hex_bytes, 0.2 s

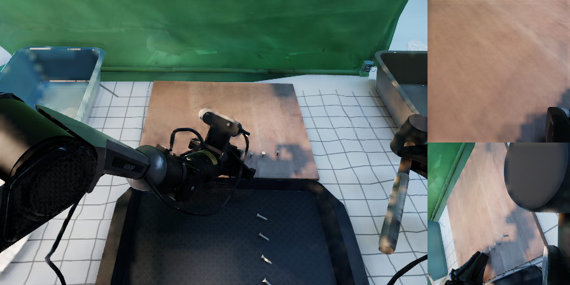R 360 408 344, -50 53 68, 49 82 -28, 19. L 61 498 427, 49 52 69, 82 -2 -57, 6. Camera 531, 2 74 67, 100 -3 0

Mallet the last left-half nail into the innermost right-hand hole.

800800800800800800FFF7E67FA8067F07E381AC9D
